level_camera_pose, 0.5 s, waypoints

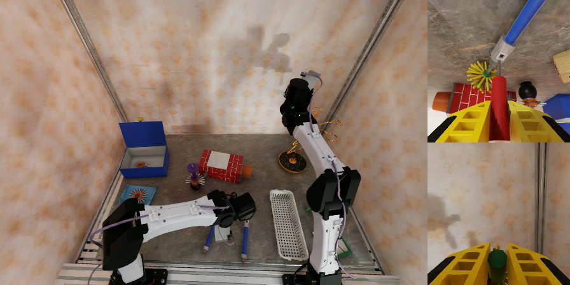R 367 391 683, 59 -4 81, 80 16 -58, 16. L 11 705 306, -7 87 49, -99 0 -14, 15. Camera 823, -1 72 69, 100 1 0
R592598421559496581580516442016 L503676326493587549401500486015

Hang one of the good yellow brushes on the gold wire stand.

R592600421559498581580514442000 L503676326493587549401500486000
